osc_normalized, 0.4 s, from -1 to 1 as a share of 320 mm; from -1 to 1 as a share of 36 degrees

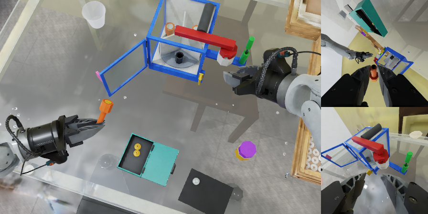R 492 -114 152, 40 67 -63, 67 -68 -30, 41. L 285 168 108, 58 -82 -3, 63 47 -62, 14. Camera 123 -42 834, 32 10 -94, 30 -95 0

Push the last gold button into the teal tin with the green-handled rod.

[0.015, -0.040, 0.005, -0.035, -0.021, -0.012, -0.06, 0.000, 0.000, 0.000, 0.000, 0.000, 0.000, 1.00]
